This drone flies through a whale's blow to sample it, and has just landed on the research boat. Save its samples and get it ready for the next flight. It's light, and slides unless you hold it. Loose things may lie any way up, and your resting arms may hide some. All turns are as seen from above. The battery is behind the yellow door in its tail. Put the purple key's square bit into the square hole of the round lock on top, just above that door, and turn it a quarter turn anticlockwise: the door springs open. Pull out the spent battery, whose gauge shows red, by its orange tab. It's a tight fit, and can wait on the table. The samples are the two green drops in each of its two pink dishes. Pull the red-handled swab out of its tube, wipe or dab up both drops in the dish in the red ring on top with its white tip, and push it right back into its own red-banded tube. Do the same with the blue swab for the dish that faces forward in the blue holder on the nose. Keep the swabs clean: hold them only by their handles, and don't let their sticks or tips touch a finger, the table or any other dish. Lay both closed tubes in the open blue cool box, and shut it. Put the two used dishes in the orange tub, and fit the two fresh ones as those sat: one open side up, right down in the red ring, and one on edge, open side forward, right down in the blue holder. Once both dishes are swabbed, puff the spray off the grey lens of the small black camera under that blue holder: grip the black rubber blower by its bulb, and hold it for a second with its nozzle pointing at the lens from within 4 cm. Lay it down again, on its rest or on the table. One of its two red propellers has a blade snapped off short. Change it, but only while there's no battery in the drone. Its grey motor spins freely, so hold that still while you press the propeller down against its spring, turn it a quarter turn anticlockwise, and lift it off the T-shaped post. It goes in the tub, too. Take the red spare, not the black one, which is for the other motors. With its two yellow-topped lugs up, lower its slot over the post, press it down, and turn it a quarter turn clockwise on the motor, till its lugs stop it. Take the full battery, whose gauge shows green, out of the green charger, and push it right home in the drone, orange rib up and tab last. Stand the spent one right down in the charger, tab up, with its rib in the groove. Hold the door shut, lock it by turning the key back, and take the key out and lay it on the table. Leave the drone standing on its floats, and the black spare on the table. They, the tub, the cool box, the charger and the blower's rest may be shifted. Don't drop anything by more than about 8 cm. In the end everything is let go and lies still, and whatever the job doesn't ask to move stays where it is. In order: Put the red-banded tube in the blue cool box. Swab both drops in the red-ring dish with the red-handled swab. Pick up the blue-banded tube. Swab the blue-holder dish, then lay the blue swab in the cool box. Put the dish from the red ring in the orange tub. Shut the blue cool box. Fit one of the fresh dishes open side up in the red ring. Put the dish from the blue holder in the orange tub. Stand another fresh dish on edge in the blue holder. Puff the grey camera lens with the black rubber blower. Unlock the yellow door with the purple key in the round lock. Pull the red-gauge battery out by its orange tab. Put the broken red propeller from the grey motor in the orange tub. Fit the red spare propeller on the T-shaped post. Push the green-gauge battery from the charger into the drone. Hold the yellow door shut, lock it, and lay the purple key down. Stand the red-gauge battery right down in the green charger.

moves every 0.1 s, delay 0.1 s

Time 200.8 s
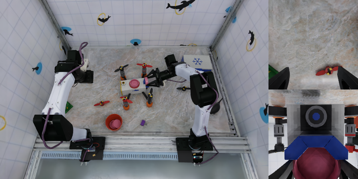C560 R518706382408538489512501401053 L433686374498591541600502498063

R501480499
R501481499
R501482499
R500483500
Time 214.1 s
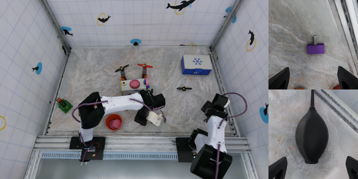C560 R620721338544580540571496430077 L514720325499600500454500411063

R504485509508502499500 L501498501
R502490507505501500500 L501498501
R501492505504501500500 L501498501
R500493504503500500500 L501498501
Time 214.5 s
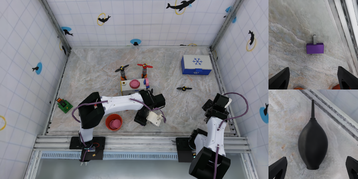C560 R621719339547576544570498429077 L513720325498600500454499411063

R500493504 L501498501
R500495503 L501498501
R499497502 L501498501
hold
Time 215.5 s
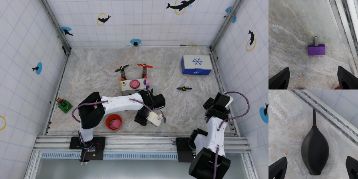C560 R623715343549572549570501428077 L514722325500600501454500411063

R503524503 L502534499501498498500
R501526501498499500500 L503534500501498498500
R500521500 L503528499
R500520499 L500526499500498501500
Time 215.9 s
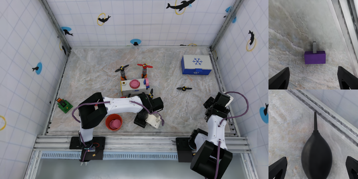C560 R624719344549572549569502428077 L513728325501600501454502411063

R500520500 L498524498500498502500
R501523500 L497522497500498502500
R501523499497499501500 L496519497499498503500
R502521499 L497516498500498502500
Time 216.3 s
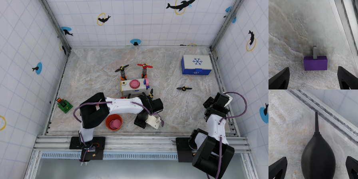C560 R625722346549572550569502428077 L513731325501600501454502411063

R502519499 L498515498500497502500
R501518499 L498515498500497502500
R499519496496498501500 L497514498500498502500
R499520494495498501500 L497513499
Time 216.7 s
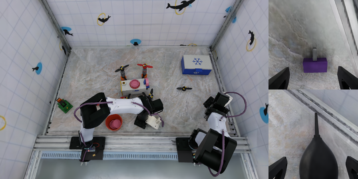C560 R627724348549571550569503427077 L513733324500600501454501411063

R498522493494498501500 L498508500
R496521492494498501500 L500503501
R495518492494498501500
R495516491495498500500
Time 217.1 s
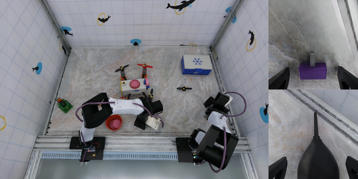C560 R628725348549572549568503427077 L513735324500600501455501411063

R495516491495498500500
R495516491495498500500
R495516491495498501500
R495513493495498501500
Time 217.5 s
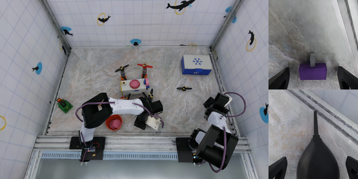C560 R627727347549573549569502427077 L513735324500600501455501411063

R497507496497498500500
R499503498
R499502499
hold
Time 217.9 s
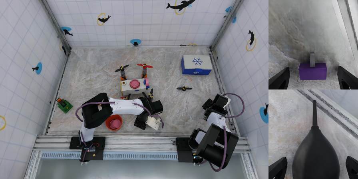C560 R626729346548574547570500429077 L513735324500600501455501411063

hold
hold
R500500500500501501460 L500499499500500500460
R500500500500501500460 L499499499500500500460
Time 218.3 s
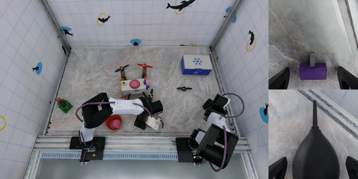C560 R626729346548574547570500429068 L513735324500600501455501411054

R500500500500501500460 L499499500500500500460
R500500499500501500460 L500499500500500500468
R501500499500501500460 L500499500500500500468
R501500499500501500460 L500499500500500500468
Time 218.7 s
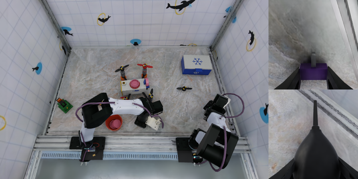C560 R626729346548574547570500429048 L513735324500600501455501411033

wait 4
R499496497499500501490 L500488500
R498491495497500502490 L500476500
R497487497498500502490 L494463499501499500490
R496482499499499503490 L491451498502498498490
R498480503 L491450498503498497490
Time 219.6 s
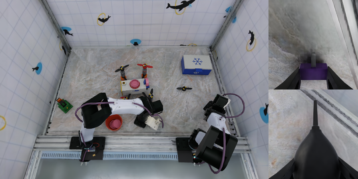C560 R625729344547576545570499429048 L511731323497600500455499411033

R498478506502496502490 L483453499503498497490
R496479508502492502490 L475459501502497499490
R495478509502489501490 L466462501502497500490
R496481508502490500490 L472473501
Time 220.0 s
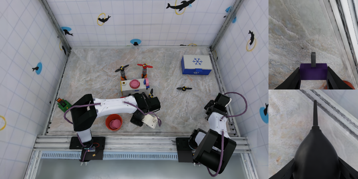C560 R625725344544577546571500430048 L507719322500600503456503410033

R494482510501487500490 L466480506501497501490
R492483512501483500490 L462484511500497501490
R490481515501480499490 L455483515500497501490
R492482514501483499490 L467484512
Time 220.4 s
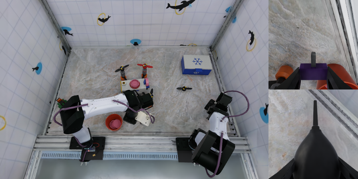C560 R623723346538578550579501439048 L495713325499600503461503408033

R489483515501482499490 L468487512500501499490
R487484515501481499490 L464492512500501500490
R485485517501479499490 L456492515499500500490
R488486514501483499490 L469491510
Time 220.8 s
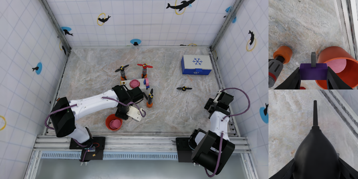C560 R620722348531578554587500451048 L484710330498600504465503406033

R486487515501483499490 L470492510500502498490
R485487516501481500490 L467495511
R482487518500479500490 L458496515499501499490
R485486516501482500490 L471495510
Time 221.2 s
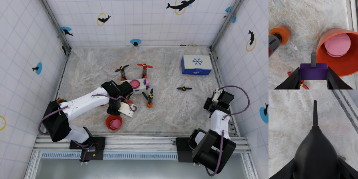C560 R618721350525579556592499461048 L475710334498600504467503406033

R483486516501482500490 L472498508499503498490
R482487516501481500490 L468502509499503498490
R479487518501478500490 L460503512499501498490
R483488515502482500490 L474500509500503497490
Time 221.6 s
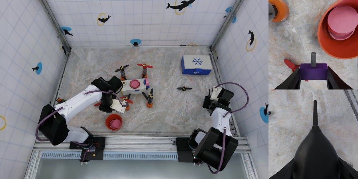C560 R615721353517580558596498474048 L464710338497600503470502405033

R482487514502482500490 L480508507500504497490
R481487515501480500490 L480518507500503497490
R479486517501478501490 L475526509500500496490
R476486519501475501490 L484532511502500496490
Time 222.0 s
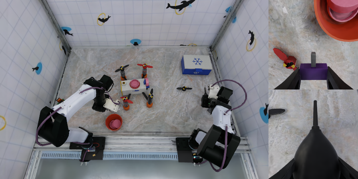C560 R611720356508581559599498490048 L452716339495600498473497404033

R472487519501472501490 L495536511503501495490
R476488516501477501490 L503528511503502495490
R474488515501475501490 L505525512503501495490
R472488516501473502490 L506523513504501495490
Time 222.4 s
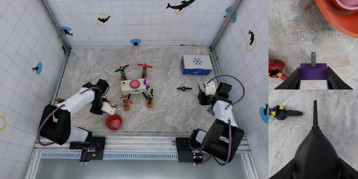C560 R606719360498582558600498508048 L449725339495600498473496404033

R469488518501470502490 L506524509503501496490
R467487519501468502490 L505522508503501496490
R466488517501468503490 L506513509503501496490
R465488516500467503490 L506506509503501496490
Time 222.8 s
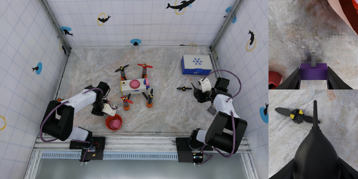C560 R600719365484583554595498532048 L449732340496600498473497404033

R465489514500467504490 L505502508502501496490
R464490513500467504490 L505502505501501496490
R464490511500468504490 L504502504501501496490
R463491510499468504490 L503501503500501497490
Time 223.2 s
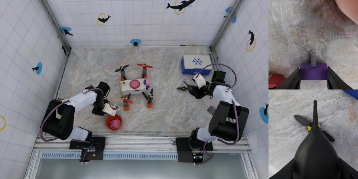C560 R593718372470584546582498557048 L450733341497600501473500404033

R463491509499468505490 L502501501
R464491509499468505490
R464492507498468506490
R463492505497468506490
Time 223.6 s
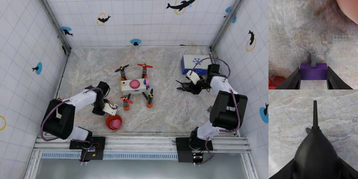C560 R585718379459584534560497580048 L451733342499600501472500404033

R463493504497468506490
R464494502497469506490
R464495500496469507490
R465495499495469507490
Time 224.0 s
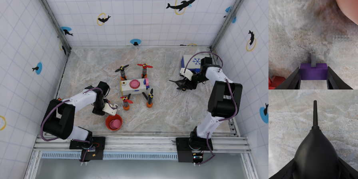C560 R577718384452585520535497594048 L451733342500600501472500404033

R465496496495469506490
R465496493494469506490
R465495490495472506490
R468495488495476506490
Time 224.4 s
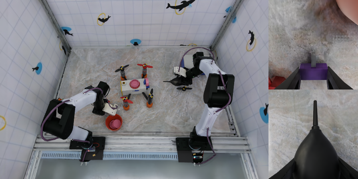C560 R570720389449586508510497599048 L451733342500600501472500404033

R473494486495480506490
R480493486494486506490
R482493487494491506490
R483494486494495506490
